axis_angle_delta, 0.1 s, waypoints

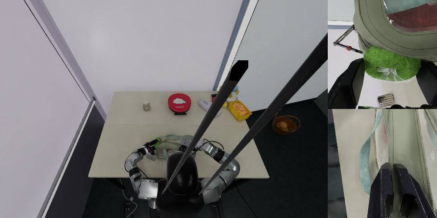R 260 -25 158, 13 72 -68, 98 -19 -2, 4. L 307 129 133, 64 -72 -26, -23 15 -96, 58. Camera -115 50 1042, 62 4 -78, 4 -100 -2

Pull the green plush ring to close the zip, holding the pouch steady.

right position: -0.1 0.1 0.0; rotation: -0.24 -0.93 -0.27 0.6; gripper: 0.0
left position: 0.0 0.0 0.0; rotation: 0.46 0.29 -0.84 0.6; gripper: 5.1
